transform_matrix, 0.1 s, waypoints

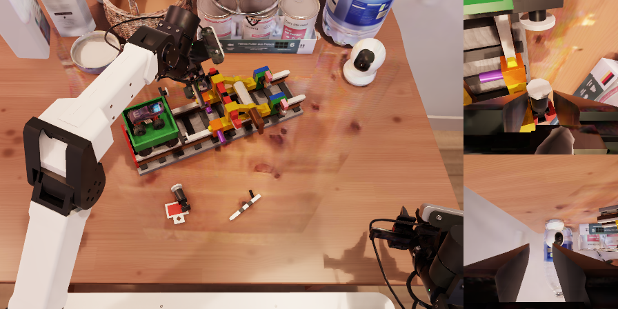R 212 -335 149, 81 -13 -58, 16 99 1, 24. L 532 55 91, 40 -30 -86, 88 39 27, 28. Camera 3 -4 784, 45 -2 -90, 2 -100 3
right matrix: -0.570 0.163 0.805 0.212 0.099 0.987 -0.130 -0.335 -0.815 0.005 -0.579 0.149; gripper: 0.024
left matrix: -0.257 0.879 0.402 0.532 0.869 0.392 -0.301 0.055 -0.422 0.272 -0.865 0.091; gripper: 0.028

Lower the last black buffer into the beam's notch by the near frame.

right matrix: -0.571 0.164 0.804 0.212 0.099 0.986 -0.132 -0.335 -0.815 0.004 -0.579 0.149; gripper: 0.025
left matrix: -0.249 0.883 0.397 0.517 0.870 0.385 -0.309 0.062 -0.425 0.269 -0.864 0.121; gripper: 0.027
